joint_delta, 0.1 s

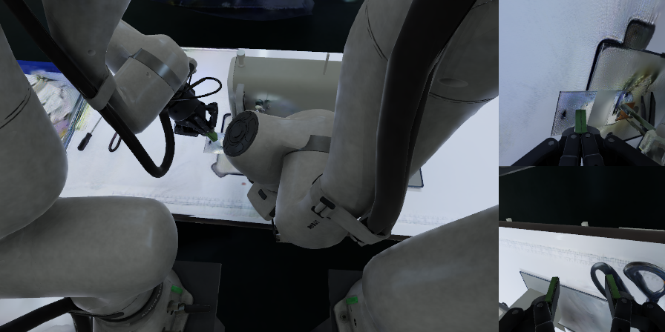R joints 23 -9 24 -172 -36 140 -95, 205 -130 57, 11 -50 -86, 12 86 -49, 57. L joints 6 13 -10 -151 -62 152 43, 392 144 26, 1 -45 -89, 23 -87 44, 0. Camera -105 0 723, 51 6 -86, 6 -100 -3

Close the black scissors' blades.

R522486443499540535167510
